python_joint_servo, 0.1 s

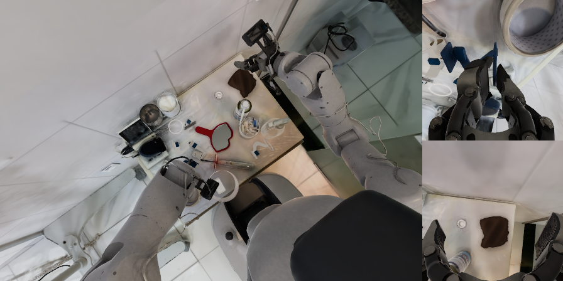R joints -53 -65 80 -111 -64 11 80, 559 -243 253, 79 12 -60, 15 -99 0, 121. L joints -46 -75 66 -113 68 -31 5, 339 178 88, 0 0 -100, -44 90 0, 4. Camera 313 74 995, 9 -6 -99, -57 -82 0
right.servo_j([-0.917, -1.143, 1.395, -1.943, -1.122, 0.188, 1.397])
right.gripper.move(0.121)
left.servo_j([-0.794, -1.301, 1.160, -1.965, 1.185, -0.539, 0.080])
left.gripper.move(0.004)

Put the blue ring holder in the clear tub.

left.servo_j([-0.862, -1.278, 1.162, -2.003, 1.189, -0.559, 0.105])
left.gripper.move(0.000)
